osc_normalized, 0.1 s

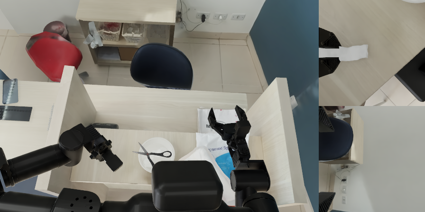R 480 -214 403, 96 17 -24, 17 -99 -3, 103. L 266 287 272, -1 1 -100, -72 69 1, 16. Camera -2 58 1432, 41 0 -91, 5 -100 2

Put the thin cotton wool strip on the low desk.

[0.000, 0.000, 0.000, 0.000, 0.000, 0.000, -1.00, -0.003, 0.001, 0.000, 0.000, 0.000, 0.000, 1.00]
